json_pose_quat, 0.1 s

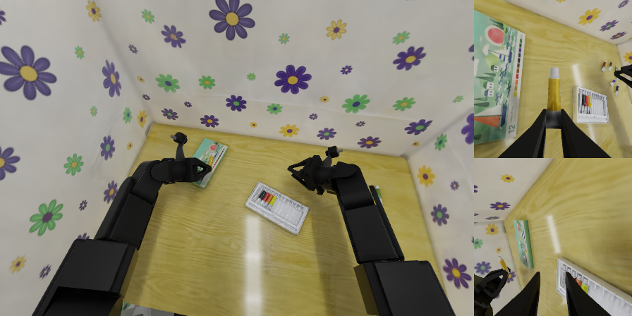R 511 -151 101, 47 61 -64, -34 -55 -77, 27. L 520 117 101, 37 -71 -60, -32 -71 63, 15. Base. Camera 214 28 678, 51 -1 -86, 0 -100 1
{"right": {"position": [0.511, -0.151, 0.101], "rotation": [0.396, -0.866, 0.263, -0.152], "gripper": 0.027}, "left": {"position": [0.520, 0.117, 0.101], "rotation": [0.375, 0.891, -0.080, 0.242], "gripper": 0.015}, "base": [0.000, 0.000, 0.000]}

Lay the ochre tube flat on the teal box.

{"right": {"position": [0.507, -0.186, 0.091], "rotation": [0.312, -0.883, 0.318, -0.150], "gripper": 0.028}, "left": {"position": [0.536, 0.132, 0.099], "rotation": [0.293, 0.916, -0.113, 0.250], "gripper": 0.000}}
